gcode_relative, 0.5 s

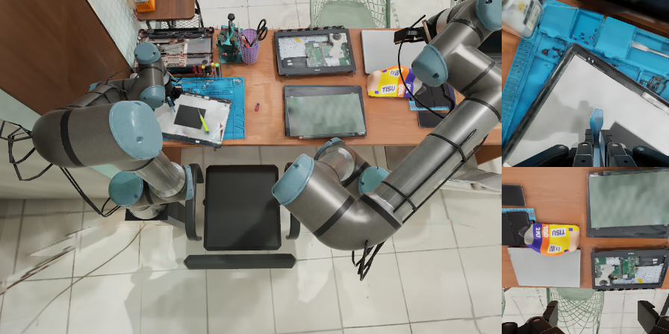R 374 -464 442, 50 -2 -87, 0 100 -3, 87. L 396 326 58, -1 1 -100, 36 -93 -1, 12. Camera -208 4 1136, 29 0 -96, -1 -100 0

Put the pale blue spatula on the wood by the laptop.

T2 G91 G1 X18.6 Y-75.7 Z2.1 A-0.3 B0.0 C-4.7 S0.0
